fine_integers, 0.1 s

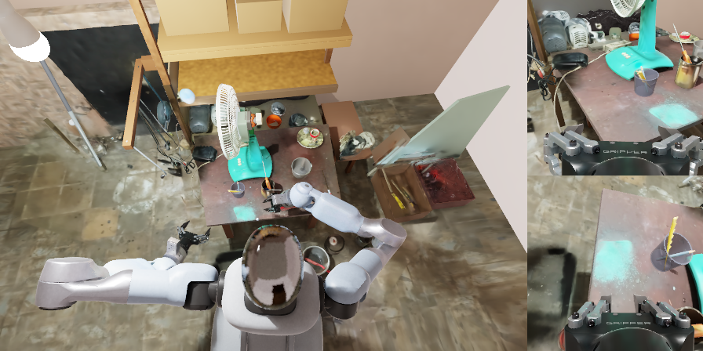R 430 39 93, 17 52 -84, 92 21 32, 30. L 310 325 136, 81 -22 -54, -26 -96 0, 103. Camera -110 8 1353, 49 3 -87, 5 -100 -1
43029,3854,9312,-16887,-22971,-8079,3048,31023,32506,13637,26249,-3570,14436,10291

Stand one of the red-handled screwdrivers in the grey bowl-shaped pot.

41101,-2471,7798,-17489,-23014,-7122,3266,31048,32491,13643,26244,-3558,14454,10329
